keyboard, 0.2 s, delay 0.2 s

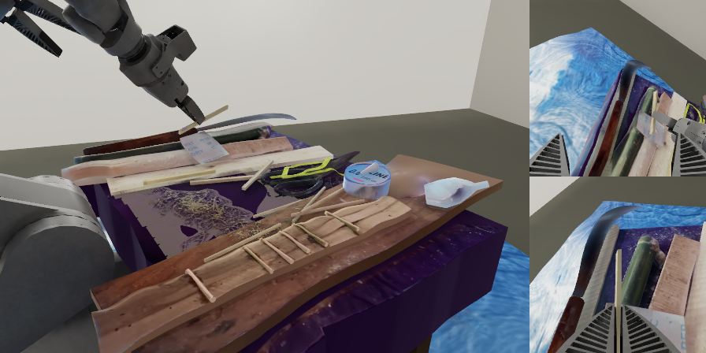R -150 264 927, 33 70 63, 72 24 -65, 5. L -401 97 910, 65 64 41, 73 -37 -57, 119. Camera 348, 0 40 92, 100 0 0

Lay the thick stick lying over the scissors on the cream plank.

R> a31 f10 s53 k6 e7 j2 x4
